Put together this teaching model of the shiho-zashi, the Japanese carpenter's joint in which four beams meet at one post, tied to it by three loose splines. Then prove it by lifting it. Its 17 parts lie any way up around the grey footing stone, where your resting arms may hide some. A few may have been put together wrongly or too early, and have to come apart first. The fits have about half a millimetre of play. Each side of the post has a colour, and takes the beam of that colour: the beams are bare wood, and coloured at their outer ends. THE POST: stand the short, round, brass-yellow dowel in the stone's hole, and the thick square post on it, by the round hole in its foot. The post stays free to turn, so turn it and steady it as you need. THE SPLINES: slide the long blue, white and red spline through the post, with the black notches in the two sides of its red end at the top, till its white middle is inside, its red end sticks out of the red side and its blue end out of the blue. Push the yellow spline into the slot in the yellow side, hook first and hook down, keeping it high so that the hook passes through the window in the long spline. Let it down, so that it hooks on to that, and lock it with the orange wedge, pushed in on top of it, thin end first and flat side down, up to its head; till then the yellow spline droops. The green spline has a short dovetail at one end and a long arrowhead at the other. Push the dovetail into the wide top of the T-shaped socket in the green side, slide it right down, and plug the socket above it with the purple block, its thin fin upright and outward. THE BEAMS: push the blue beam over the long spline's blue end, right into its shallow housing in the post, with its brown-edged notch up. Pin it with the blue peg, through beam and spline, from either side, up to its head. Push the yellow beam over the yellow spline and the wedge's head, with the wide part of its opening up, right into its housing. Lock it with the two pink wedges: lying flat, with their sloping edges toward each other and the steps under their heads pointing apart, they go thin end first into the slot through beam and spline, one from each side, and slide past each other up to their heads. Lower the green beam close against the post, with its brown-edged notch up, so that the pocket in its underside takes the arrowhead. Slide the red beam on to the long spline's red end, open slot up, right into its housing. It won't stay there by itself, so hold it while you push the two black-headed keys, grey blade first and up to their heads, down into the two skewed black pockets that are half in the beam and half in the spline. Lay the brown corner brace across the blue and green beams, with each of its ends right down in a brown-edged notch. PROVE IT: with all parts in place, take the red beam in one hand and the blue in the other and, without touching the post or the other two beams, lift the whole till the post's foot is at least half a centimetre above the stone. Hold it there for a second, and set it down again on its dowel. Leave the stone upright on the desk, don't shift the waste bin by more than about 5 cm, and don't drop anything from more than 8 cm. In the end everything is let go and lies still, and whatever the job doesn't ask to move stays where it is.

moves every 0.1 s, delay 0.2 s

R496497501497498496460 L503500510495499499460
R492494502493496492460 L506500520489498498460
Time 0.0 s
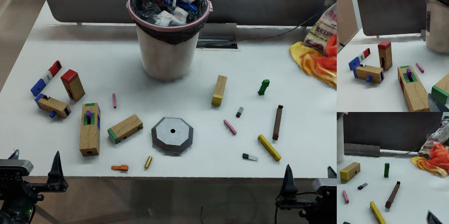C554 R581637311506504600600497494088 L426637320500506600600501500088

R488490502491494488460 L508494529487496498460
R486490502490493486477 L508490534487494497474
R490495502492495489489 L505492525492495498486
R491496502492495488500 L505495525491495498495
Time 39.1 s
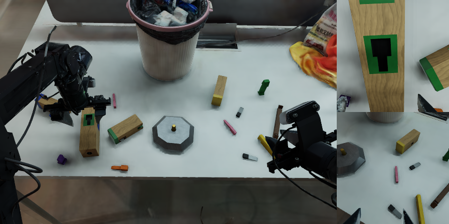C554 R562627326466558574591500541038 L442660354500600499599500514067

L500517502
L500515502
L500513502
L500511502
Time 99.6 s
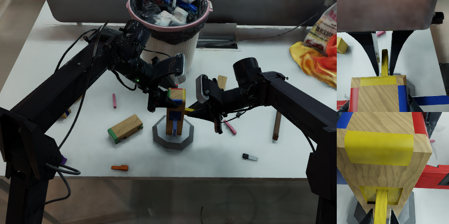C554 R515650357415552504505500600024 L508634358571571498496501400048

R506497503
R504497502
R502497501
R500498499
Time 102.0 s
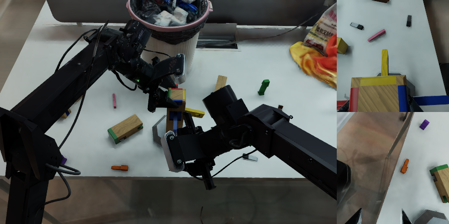C554 R501640313430571498473477593036 L508634358571571498496501400048

R476526516495511500500
R477527518493513500500
R476525521492514500500
R480520520493513500500
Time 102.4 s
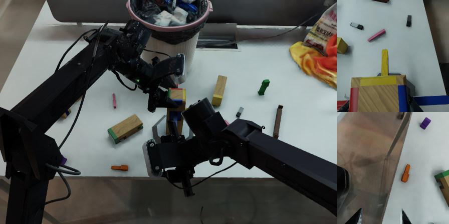C554 R492648315430571500480481596036 L508634358571571498496501400048

R482517518494512501500
R484515516495511501500
R486514514495509500500
R488511512496508500500
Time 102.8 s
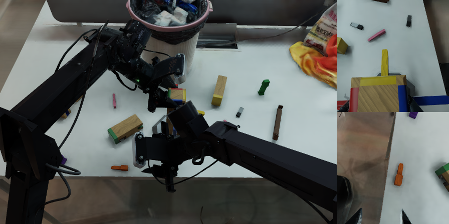C554 R485656321430571503494491599036 L508634358571571498496501400048

R492507509498506501500
R493506507499505501500
R493506507499505500500
R493507507499505500500
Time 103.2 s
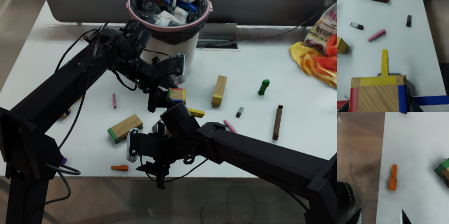C554 R482660324430571504502496600036 L508634358571571498496501400048

R493505507499504500500
R494505507499504500500
R494505507499504500500
R495504505500504500500
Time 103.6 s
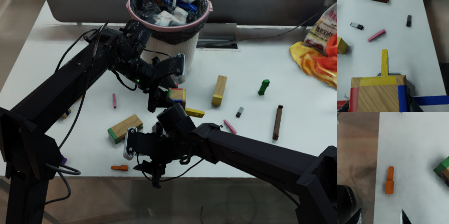C554 R480662325430571504506499600036 L508634358571571498496501400048

R497502505501503500500
R498501504
R499501503
R499501503
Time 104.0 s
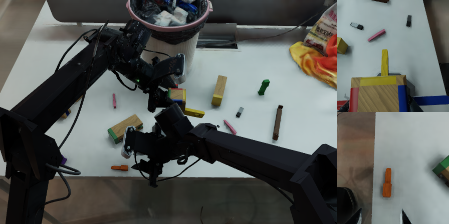C554 R479663326430571505508501600036 L508634358571571498496501400048

R499501503
R499501502
hold
hold
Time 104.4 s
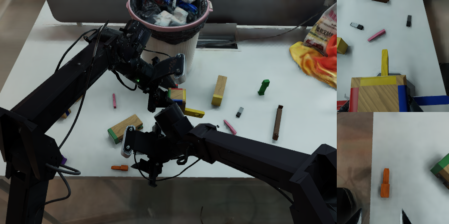C554 R479663327430571506509500600036 L508634358571571498496501400048

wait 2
R494510500
R489519500
R490516500
R491512502
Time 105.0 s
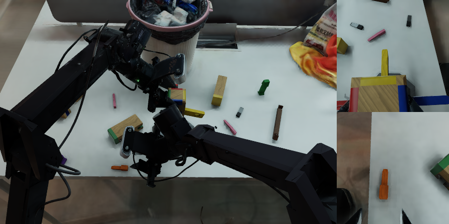C554 R477666327430571507509500600036 L508634358571571498496501400048

R491510503
R491511502
R493509501
R494505502
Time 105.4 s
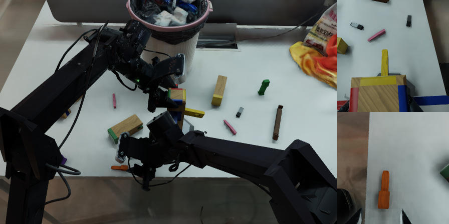C554 R474672327431572506509500600036 L508634358571571498496501400048

R495504502
R495504502
R495505502
R495505502
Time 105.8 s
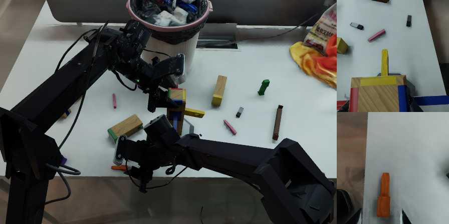C554 R472675327430572506509500600036 L508634358571571498496501400048

R495503501
R497500501
R498499502
R499498502
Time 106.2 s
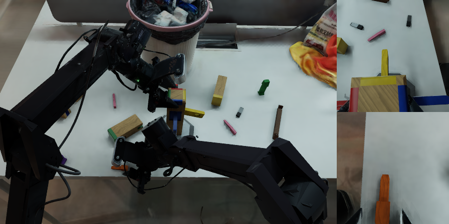C554 R471678327431572506509500600036 L508634358571571498496501400048

R499499502
R500498501500500501464
R500498501500500501464
R500499501500500501478
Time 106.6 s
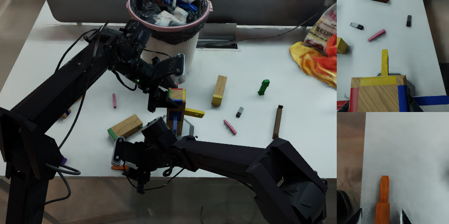C554 R471678327430571506509500600029 L508634358571571498496501400048

R500499501500500500488
R500499500500500500489
R500500499500500500489
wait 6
R506487498499499500490
R512475495498498500490
R523477491496495501490
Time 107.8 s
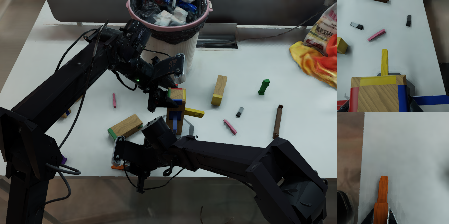C554 R471677327430571507510500600012 L508634358571571498496501400048

R532489486495493501490
R538500482494492500490
R524500488496494500490
R522497489497495502490
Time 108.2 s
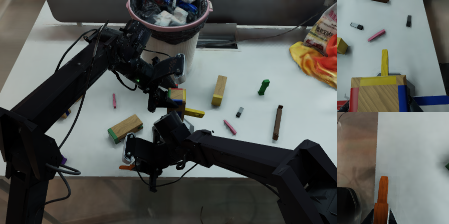C554 R480671324429571500505505600012 L508634358571571498496501400048

R529498486496496503490
R536498484495496503490
R523499489497496502490
R522497488498497503490
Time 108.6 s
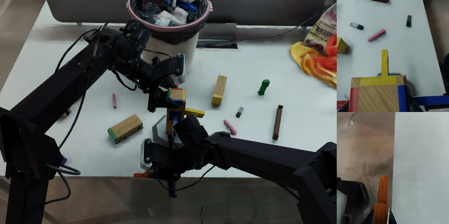C554 R491671319428569494501510600012 L508634358571571498496501400048

R529495486498499504490
R536494487497500505490
R523495492498500504490
R526485493500503503490
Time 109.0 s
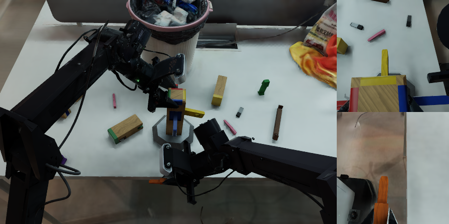C554 R501670315426567492500513599012 L508634358571571498496501400048

R537473493502507502490
R539462508505509499490
R533461519505509496490
R524465533503505493490
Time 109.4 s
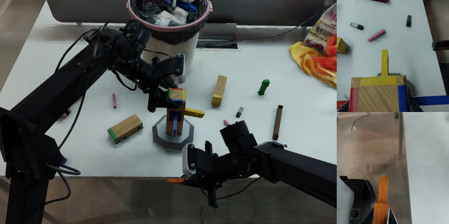C554 R513662313424565499507510599012 L508634358571571498496501400048

R519470541501502492490
R513479538498499493490
R511486531495498494490
R509488528493497495490
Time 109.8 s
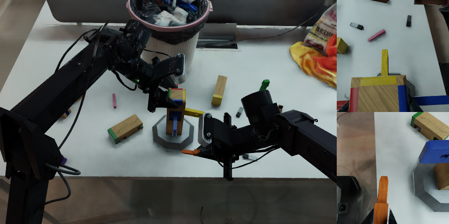C554 R521647327428569508514503599012 L508634358571571498496501400048

R506494516495498497490
R506496516496498498490
R506494524497497499490
R508492531499497499490
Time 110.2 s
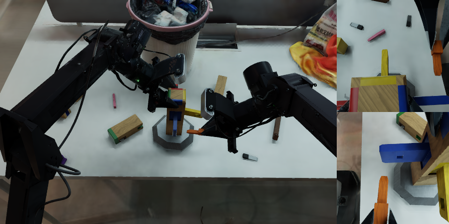C554 R524643338431572504513507599012 L508634358571571498496501400048

R506495517498497500490
R504498513500496500490
R503499514502496501490
R504499516503496501490
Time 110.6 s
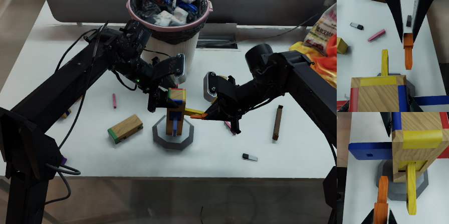C554 R527640349432574503510506599012 L508634358571571498496501400048

R504499513502497501490
R503499510501497501490
R501500504
R498502500
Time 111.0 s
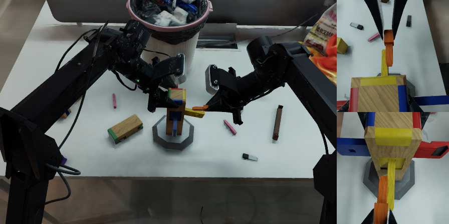C554 R528640355433574504507501600012 L508634358571571498496501400048

R495503499499499501490
R492504500
R491505500500499501490
R492507500
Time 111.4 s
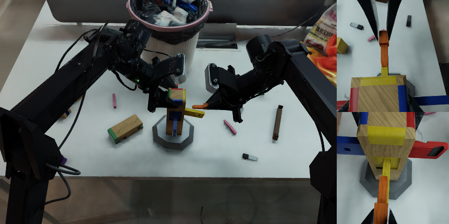C554 R528640356432574504506500600012 L508634358571571498496501400048

R495505500
R498503500
R500503499
R500502499
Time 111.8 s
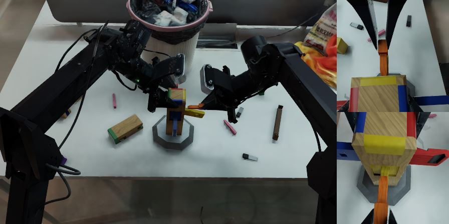C554 R525641357432573504505499600012 L508634358571571498496501400048

R500502499
R500502499
hold
hold
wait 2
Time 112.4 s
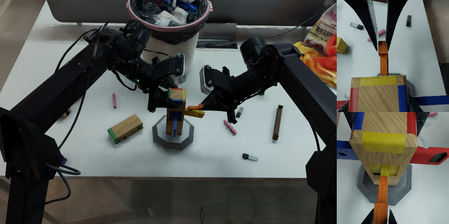C554 R525642357432573504505500600012 L508634358571571498496501400048

hold
R498500500
R495501500
R494501500
R493501501501500502490
R496501502
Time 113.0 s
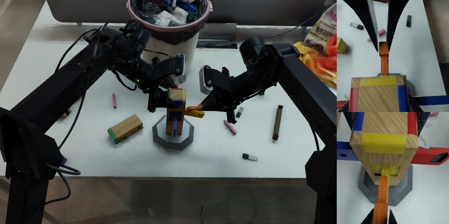C554 R525642357432573503505501600012 L508634358571571498496501400048

R498500501
R499498500
R499498500
hold
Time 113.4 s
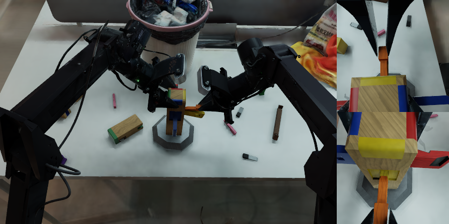C554 R524643357431573503505500600013 L508634358571571498496501400048

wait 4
R498499500
R497499500
R496499500
R496500500
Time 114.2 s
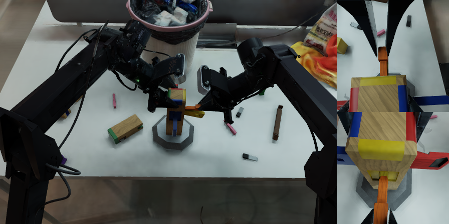C554 R523643357431572504505500600013 L508634358571571498496501400048

R496501501
R497502501
R497503501
R497503501
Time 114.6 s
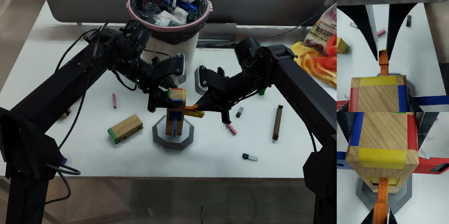C554 R522642357431572504505500600013 L508634358571571498496501400048

R496503500500499500490
R496504500
R495503500
R493503500
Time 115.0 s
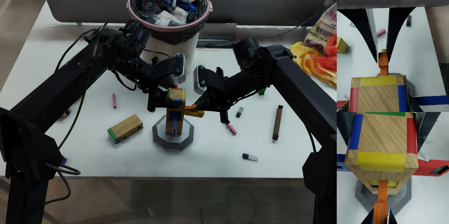C554 R521642357430572504505500600013 L508634358571571498496500400048

R494503500
R495503500
R496503500
R496503500
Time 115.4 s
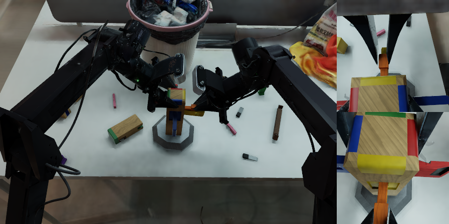C554 R520643357431572504505500600013 L508634358571571498496500400048

R496503500
R496503500
R496503500
R497502500
hold
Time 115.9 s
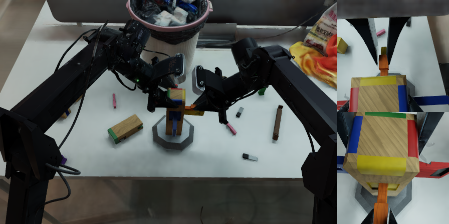C554 R520643357430572504505499600013 L508634358571571498496500400048

R503501500
R503502500
R503501500
R503501500
